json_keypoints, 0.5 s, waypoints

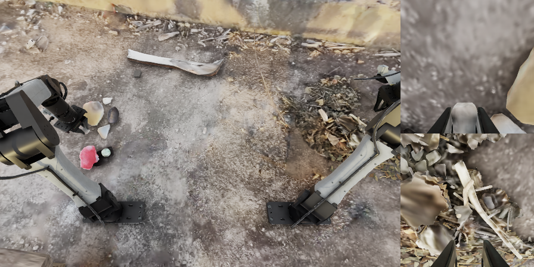R 331 -613 141, 1 -2 -100, 15 -99 2, 22. L 302 484 42, -3 -1 -100, 91 -42 -2, 21. Camera -70 0 733, 46 2 -89, 1 -100 -2
{"right": {"points": [330.5, -610.5, 261.4, 328.0, -592.4, 140.9, 334.2, -634.2, 142.0]}, "left": {"points": [306.0, 484.9, 162.2, 320.9, 475.4, 41.8, 283.9, 492.4, 42.7]}}

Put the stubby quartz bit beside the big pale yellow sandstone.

{"right": {"points": [330.4, -610.4, 261.3, 327.9, -592.4, 140.8, 334.2, -634.1, 141.8]}, "left": {"points": [305.3, 490.3, 143.4, 319.9, 482.8, 23.4, 289.3, 497.2, 23.5]}}
